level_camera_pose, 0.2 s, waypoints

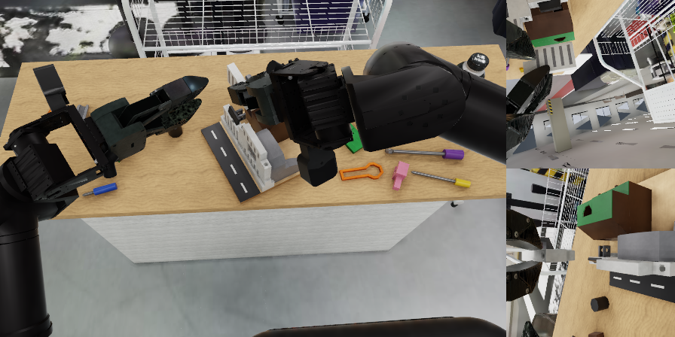R -14 522 424, -38 65 65, -87 -1 -49, 14. L -82 486 379, 79 16 60, 28 -95 -11, 60. Camera 827, 0 89 45, 100 0 0
R497631356462565565413499451014 L480621345579516560528405489060

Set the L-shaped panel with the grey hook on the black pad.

R493636358465569563412499452000 L475621344577520561532406490061
